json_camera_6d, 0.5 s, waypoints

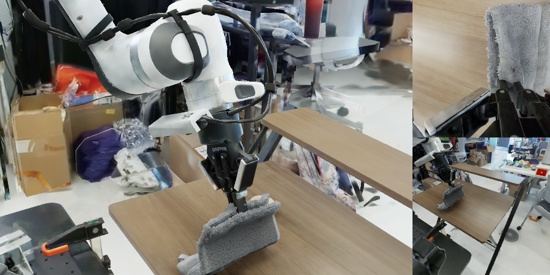R 53 115 888, 23 97 9, -57 7 82, 11. Camera 592, 0 -92 -40
{"arm": {"position": [0.053, 0.115, 0.888], "rotation": [-0.785, 0.240, -0.571, -0.573, 0.066, 0.817], "gripper": 0.011}}

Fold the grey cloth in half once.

{"arm": {"position": [0.028, 0.114, 0.954], "rotation": [-0.821, 0.228, -0.524, -0.375, 0.476, 0.795], "gripper": 0.000}}
